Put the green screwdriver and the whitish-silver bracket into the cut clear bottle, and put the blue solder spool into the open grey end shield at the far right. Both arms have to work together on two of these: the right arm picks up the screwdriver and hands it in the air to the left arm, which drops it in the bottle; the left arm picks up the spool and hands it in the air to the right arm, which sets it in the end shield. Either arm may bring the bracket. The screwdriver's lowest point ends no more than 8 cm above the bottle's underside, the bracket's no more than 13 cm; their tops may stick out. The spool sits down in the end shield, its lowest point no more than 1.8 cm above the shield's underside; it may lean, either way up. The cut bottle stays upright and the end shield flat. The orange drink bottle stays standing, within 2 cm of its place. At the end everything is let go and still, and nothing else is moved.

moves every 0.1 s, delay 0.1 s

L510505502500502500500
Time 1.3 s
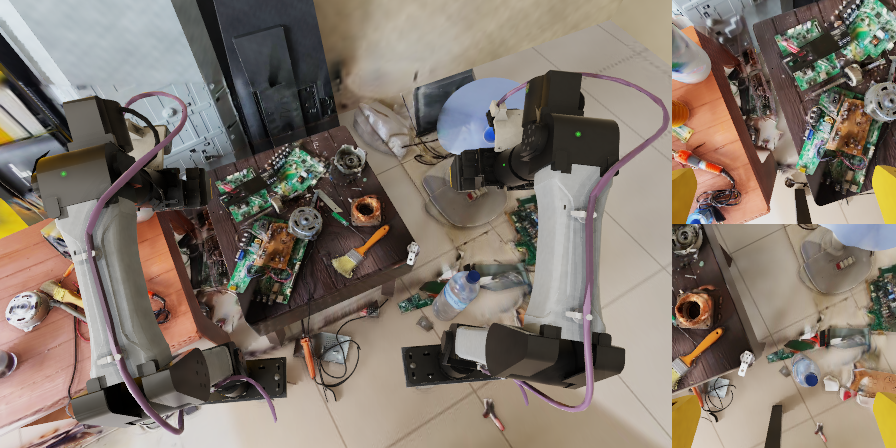C562 R564638349497589546600500505093 L426634340493587550599502510093

L520510504500503500500
L531515506500505499500
L536514506502504499500
L537511506504503500500
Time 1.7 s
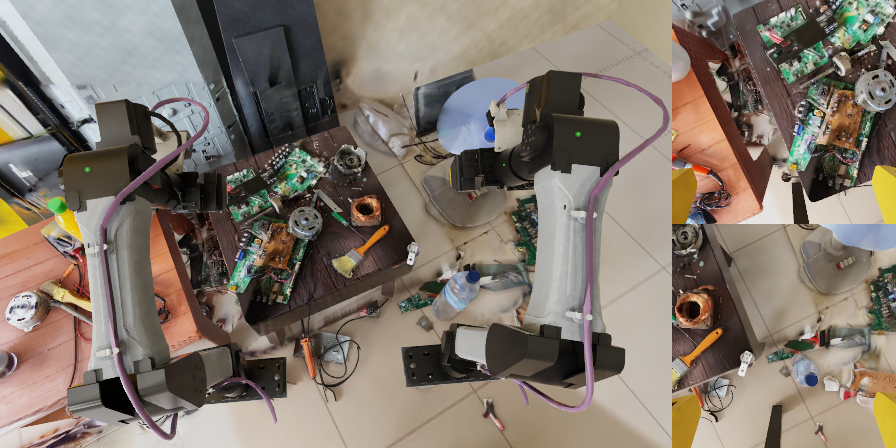C562 R564638349497589546600500505093 L433640341498589546600501504093

L523503505505500500500
L523503506505499500488
L525506506505499500488
L535512505504502500493
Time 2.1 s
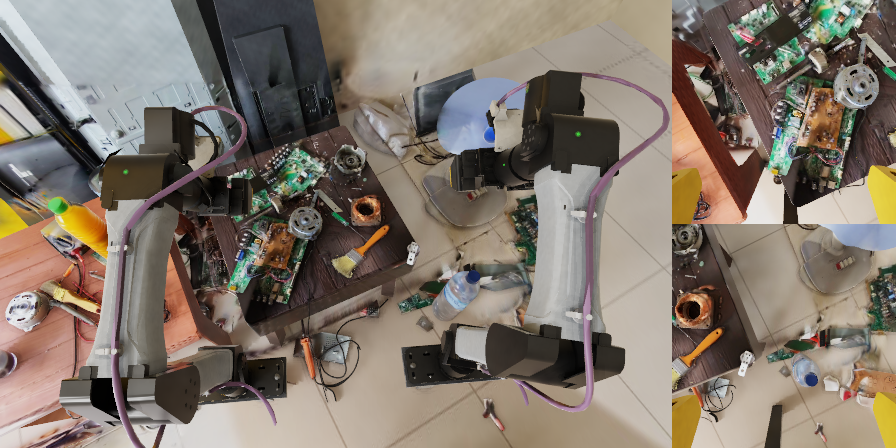C562 R564638349497589546600500505093 L443645342500589545600501498085

L525506504504501499500
L522504505505499499490
L526505505505499499490
L535511503504501499495
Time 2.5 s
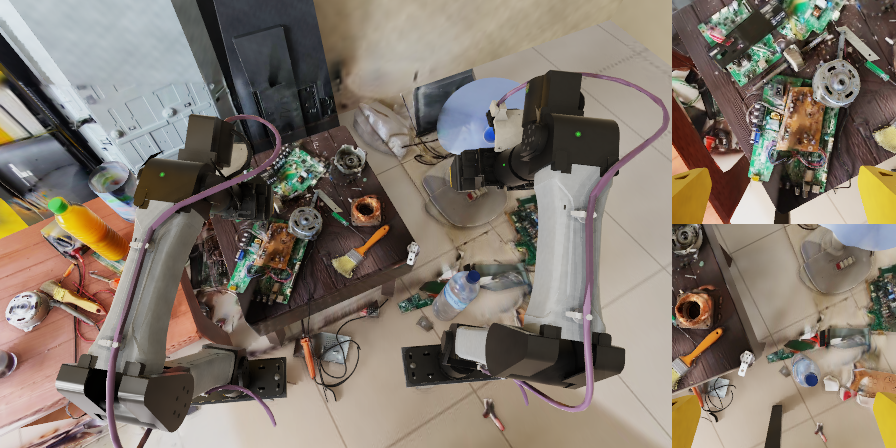C562 R564638349497589546600500505093 L453650343502589545600501493075

L525506503504500499500
L523507504504499499491
L527509505504499499491
L536515504503501499494
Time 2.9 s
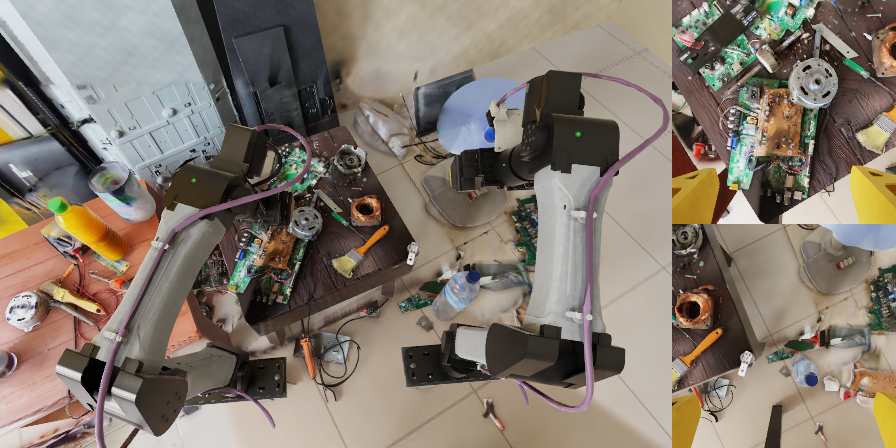C562 R564638349497589546600500505093 L463654343505589545599501489066

L527511504
L525512506503499499490
L528513505504499499491
L536517504504500500495
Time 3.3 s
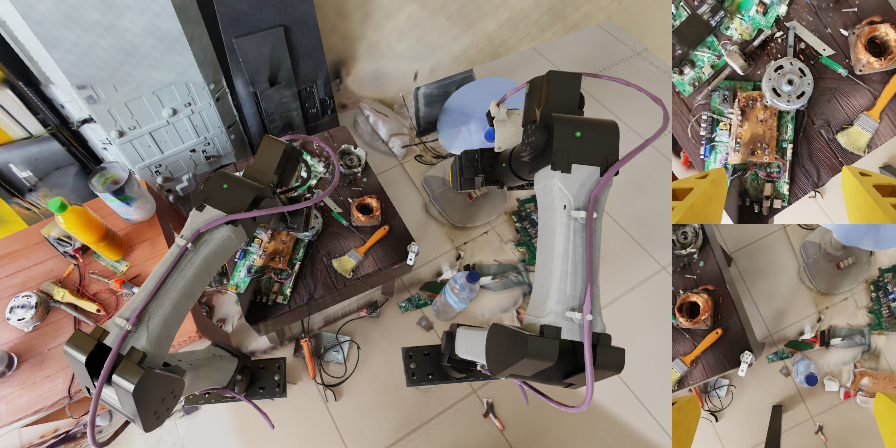C562 R564638349497589546600500505093 L473658343507589546599500484057

L527513504
L526513505504498499491
L528513504504498499491
L536517503504500500495
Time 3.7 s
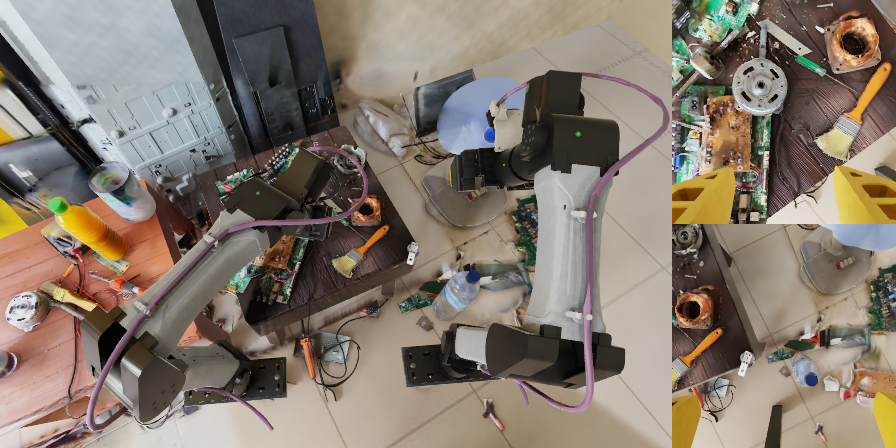C562 R564638349497589546600500505093 L483663342509588546598501481048

L528513503503500500500
L526514503504498499490
L528514502505498499490
L535518501506499499495
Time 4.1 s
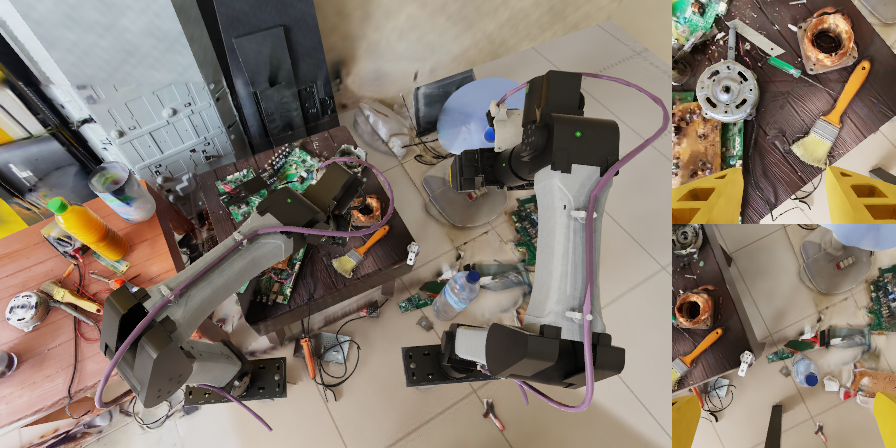C562 R564638349497589546600500505093 L493668341510588547597501478039

L527514501505499499500
L526514502505498499495
L529513502506498498495
L536518500507499499500
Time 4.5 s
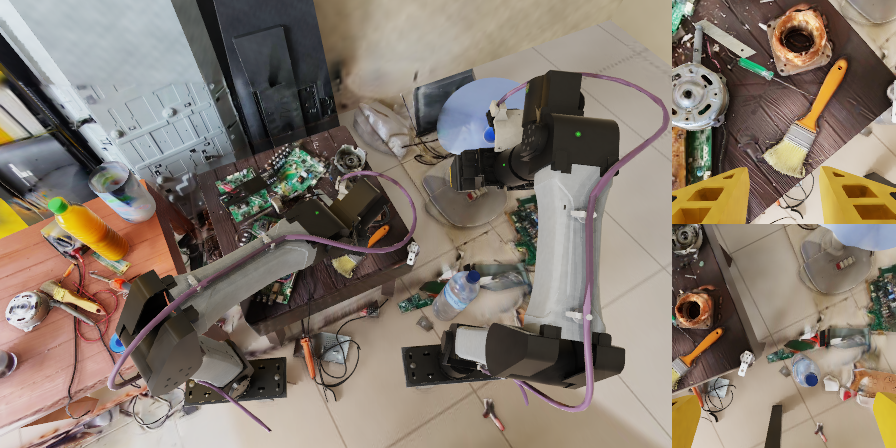C562 R564638349497589546600500505093 L503674340511586549597501475033

L528514499505499499500
L526514500506498499500
L528514500507498498500
L534519499508498498500
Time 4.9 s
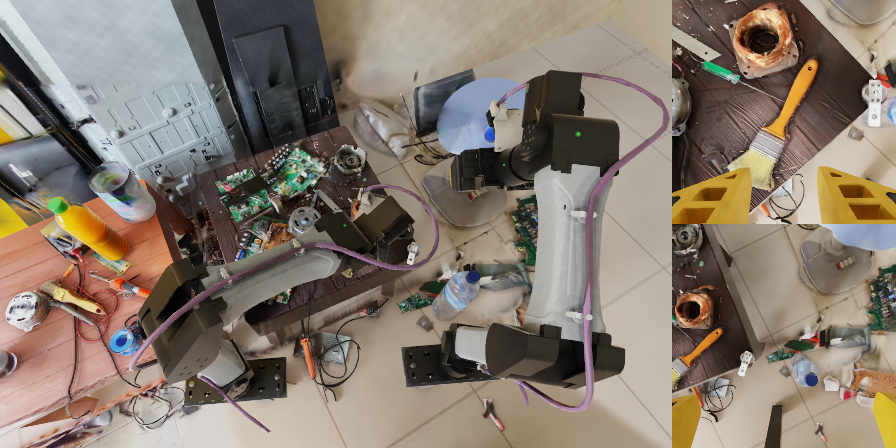C562 R564638349497589546600500505093 L513679338513585552596502472032

L527515498506499498500
L526515499506498498500
L528515499507498497500
L532518498508498497500
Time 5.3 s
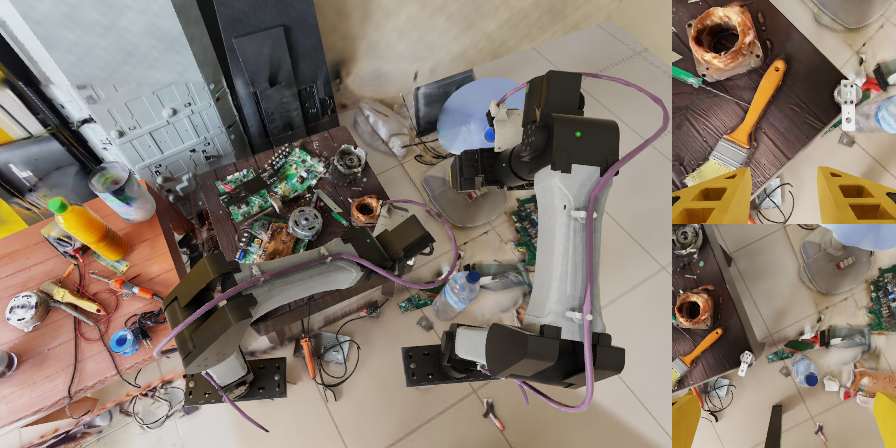C562 R564638349497589546600500505093 L522685336515582555596502470032

L528514498507499498500
L522511501507498497500
L518508504507497496500
L517508503506497496500
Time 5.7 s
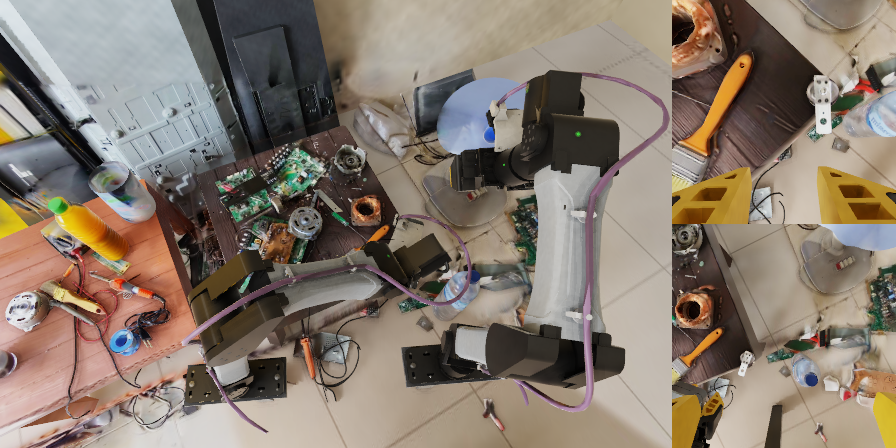C562 R564638349497589546600500505093 L530691334517580557595503469032

L515510501505498498500
L511509501505499498500
L509508502504498499500
L508507502504498499500
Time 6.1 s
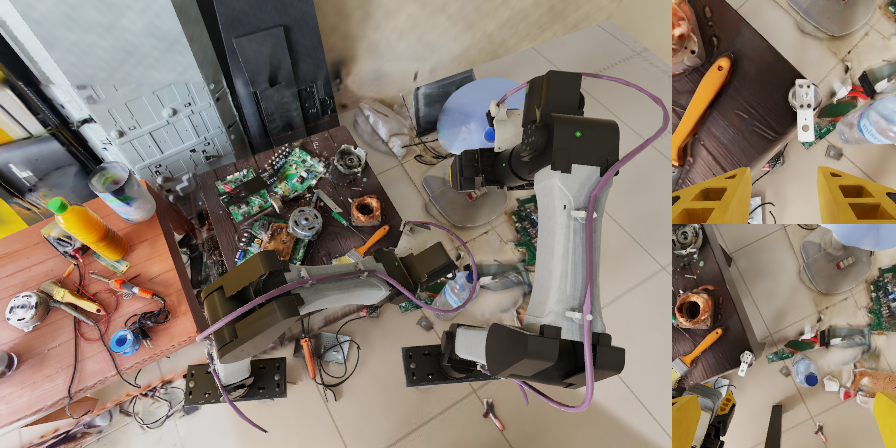C562 R564638349497589546600500505093 L534694333519578560595501469032

L507508501504498500500
L507508501504499499500
L507506501504499499500
L504505502503498499500
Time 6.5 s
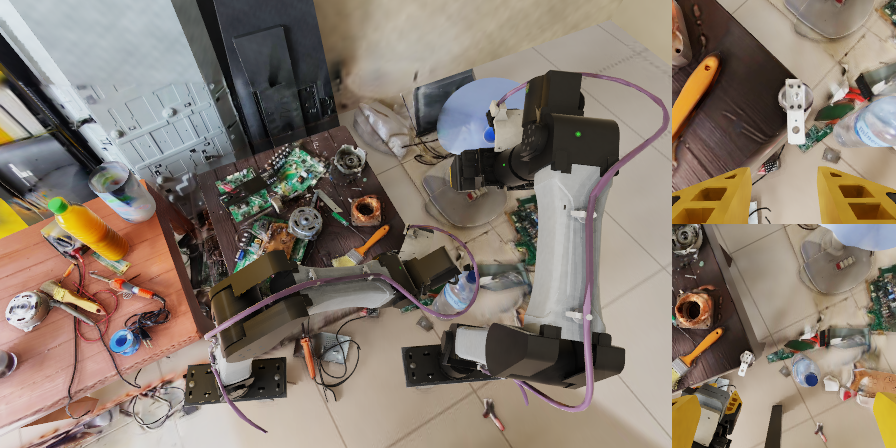C562 R564638349497589546600500505093 L536696333520577561595501468032

L502505502503498501500
L500504502502498501500
L500503501
L500502501
